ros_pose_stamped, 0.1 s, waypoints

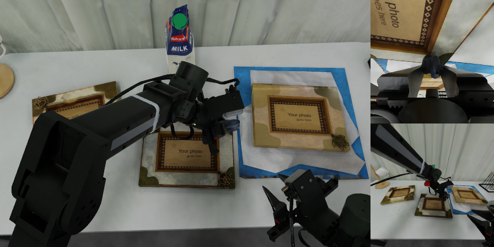R 313 -175 89, 70 53 -47, -61 80 -1, 42. L 469 -78 39, 12 -62 -77, 98 21 -1, 27. Camera 152 -5 702, 44 3 -90, 3 -100 -2
right_pose: {position: {x: 0.3133, y: -0.1748, z: 0.0894}, orientation: {x: -0.275, y: 0.812, z: 0.162, w: 0.488}}
right_gripper: {position: 0.0419}
left_pose: {position: {x: 0.4687, y: -0.0780, z: 0.0392}, orientation: {x: 0.590, y: 0.734, z: -0.216, w: 0.258}}
left_gripper: {position: 0.0275}

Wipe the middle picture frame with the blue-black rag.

right_pose: {position: {x: 0.3134, y: -0.1748, z: 0.0894}, orientation: {x: -0.279, y: 0.812, z: 0.161, w: 0.486}}
right_gripper: {position: 0.0420}
left_pose: {position: {x: 0.4160, y: -0.0763, z: 0.0305}, orientation: {x: 0.586, y: 0.746, z: -0.207, w: 0.239}}
left_gripper: {position: 0.0000}
